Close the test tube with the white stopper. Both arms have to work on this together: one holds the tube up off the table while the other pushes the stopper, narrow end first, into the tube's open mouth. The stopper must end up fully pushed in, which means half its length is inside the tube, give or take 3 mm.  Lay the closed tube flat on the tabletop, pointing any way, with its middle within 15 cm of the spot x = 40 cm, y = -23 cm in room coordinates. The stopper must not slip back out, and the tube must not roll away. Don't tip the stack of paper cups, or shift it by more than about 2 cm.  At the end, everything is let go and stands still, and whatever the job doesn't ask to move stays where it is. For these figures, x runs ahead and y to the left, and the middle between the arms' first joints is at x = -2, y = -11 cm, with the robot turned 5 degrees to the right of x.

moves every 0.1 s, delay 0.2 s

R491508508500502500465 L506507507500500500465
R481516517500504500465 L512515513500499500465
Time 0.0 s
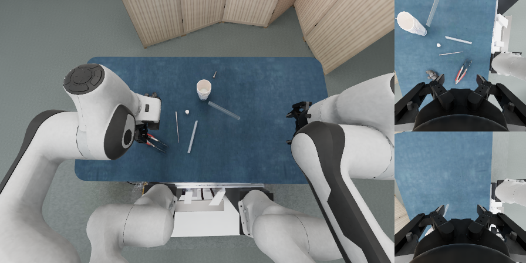C579 R581638279501600503491503400085e572556159 L455643284502600497496497400085e448555168

R472525524499505500468 L517522519500499500468
R472526522498505501483 L518524517499499500483
R469531523497505501500 L521529518
R469532526497506502500 L523531519498498500500
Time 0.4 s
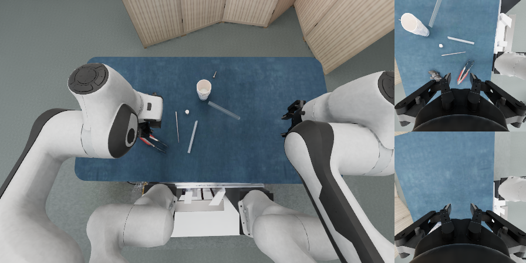C579 R578639283502600505488505401051e572555161 L456645287501600499496500400051e448554170

R467532529498507502500 L525531522498497500500
R472526524498506502500 L521526518498497499500
R471526525497506502500 L521526518498497499500
R469527527497506502500 L522526520498497499500
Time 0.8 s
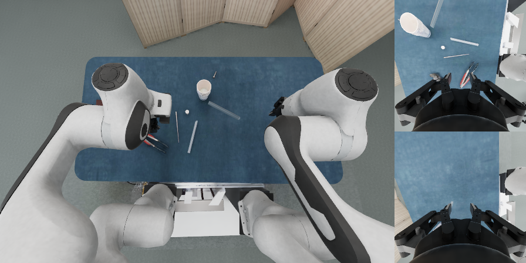C579 R570647289502600504484504401051e572551171 L461652292501600500496500400050e449551178

R466529530498506502500 L524528523498497499500
R470526525498505502500 L522524519498497499500
R469528525497506502500 L522526520498497499500
R469530526497507503500 L522528521498497499500
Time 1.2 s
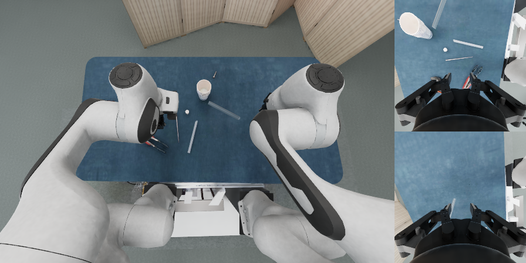C579 R563654295503600504479504402051e571549181 L465658296501600500497500400050e450549187

R466532529498507503500 L524530523498497499500
R471528524498506503500 L521526519498498499500
R470530524497506502500 L522528519498498500500
R470532525497506502500 L522530520498497500500
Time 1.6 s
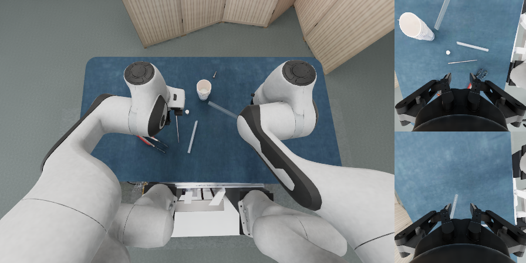C579 R556661302502600503473504404051e570548193 L469664301501600500498500400050e451548197

R468534528498506501500 L523532521499497500500
R474530524498505501500 L519528517
R474532524498505500500 L518530517
R475534526498505499500 L517532518
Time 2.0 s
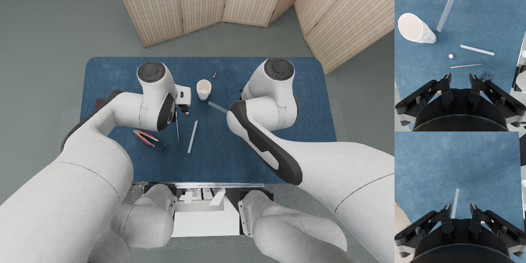C579 R548668308500600502468502405051e570548205 L474671306501600500499500400050e453547206

R474537528499506499500 L518534520499498501500
R477533524499504499500 L515530517
R477536523499504499500 L515533516
R478539523499505499500 L515535516499498501500
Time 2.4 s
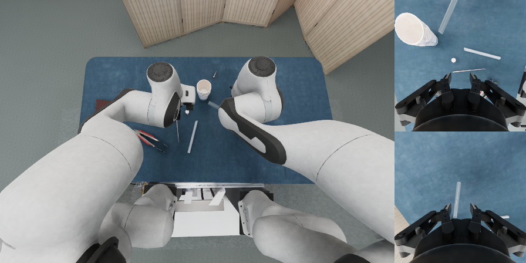C579 R541676314500600501462501407051e569550217 L478678310502600500500500400050e454549216

R477540524499506499500 L515537516
R480536521499505500500 L513532514
R484535518499504500500 L511531512500498502500
R489533515499503499500 L509528510
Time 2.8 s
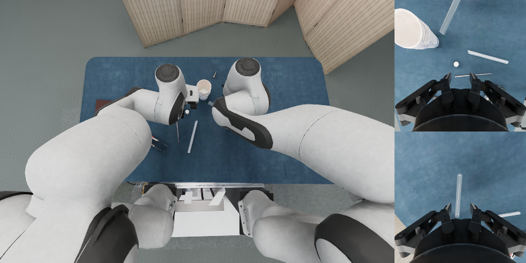C579 R535685319500600501458501409051e568554228 L481686314502600500501500400050e456551225

R492530512500503499500 L507526508
R494527511500503498500 L506523506
R495523509 L505520505
R496520508 L505517505
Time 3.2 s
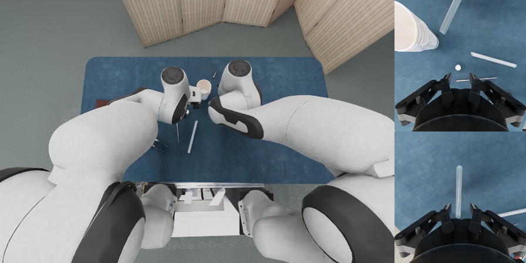C579 R531693322499600500454499411051e567558236 L483693316501600500502500400050e457553232

R496517508500501499500 L504515505
R497516508 L504515505
R497516508500502499500 L504515505
R497517507 L504515505
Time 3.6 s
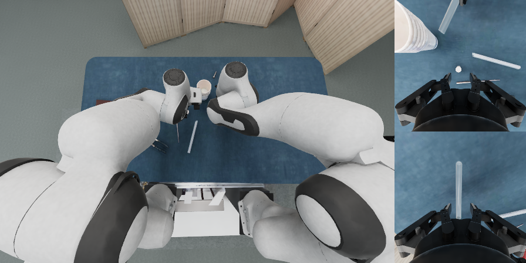C579 R530697323499600500453499412051e566561239 L483696316501600500502500400050e457554235

R498515506 L504514504
R498513505 L503512504
R499510505 L502510504
R500508505 L502508504
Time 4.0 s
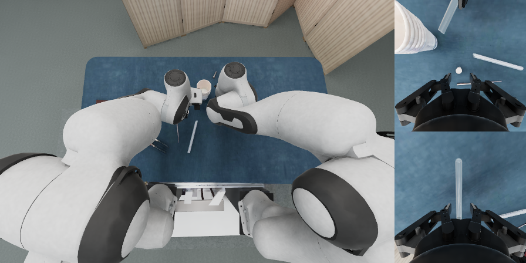C579 R529699324498600499452499413051e566562241 L484698317501600500502500400050e457555237

R500508505 L502507503
R500508504 L502507503
R500508504 L502506502
R500508504 L501506502
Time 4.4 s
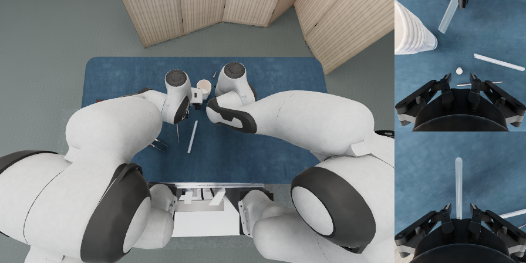C579 R529700324498600499451499413051e566562242 L484699317501600500502500400050e457556238

R500508504 L501505502
R500508504 L501505502
R500508504 L501505502
R500507503 L501505502
R499506503 L501505502
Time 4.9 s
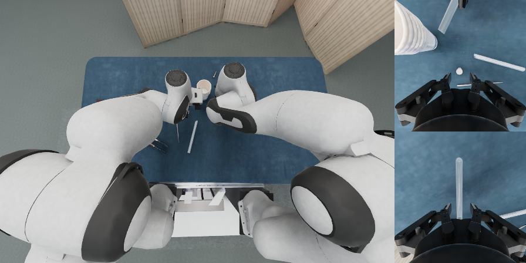C579 R529700324499600500452499413051e566562242 L484699317501600500502500400050e458556238

R500503502 L501505501
L501504501
L501502501
hold
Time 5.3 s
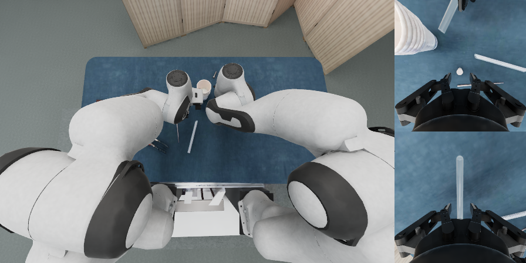C579 R529702325500600499452499413051e565564244 L484700317500600500502500400050e458556239

hold
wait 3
R500506499500500500491 L500505500500499500491
R501512499500500500491 L500509500500499500491
R501517499500500500492 L501513500500499500492
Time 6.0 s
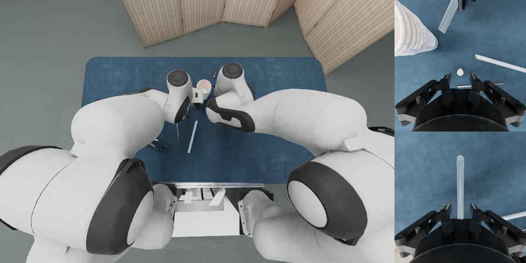C579 R529702325500600500452500413050e565564244 L485700318500600500503500400049e458557240

R500515499 L501511500
R500515499 L501511500
R500512499 L501509501
R500511500 L501508502
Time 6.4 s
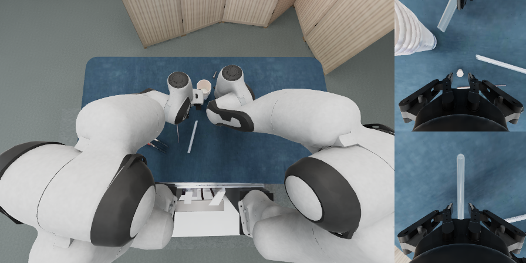C579 R529705325500600500452500413042e565565246 L485703318500600500503500400041e458558242

R500510500 L501507502
R499510500 L501507502
R499511501 L501508501
R499508501 L501506501
